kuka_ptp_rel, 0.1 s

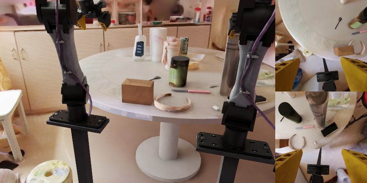R joints -11 73 90 -80 -8 -12, 268 -291 294, 46 4 -89, 4 -100 -2, 93. L joints 14 75 94 -83 8 16, 265 302 302, 45 -4 -89, -7 -100 0, 93. Camera -597 -137 430, 88 26 -41, 28 -96 0

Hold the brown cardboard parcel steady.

R: PTP_REL {A1 1.16, A2 -1.77, A3 -3.71, A4 2.48, A5 -1.99, A6 -0.97}
L: PTP_REL {A1 0.02, A2 -0.93, A3 -2.28, A4 0.76, A5 1.17, A6 3.02}
L: GRIP(84.0)
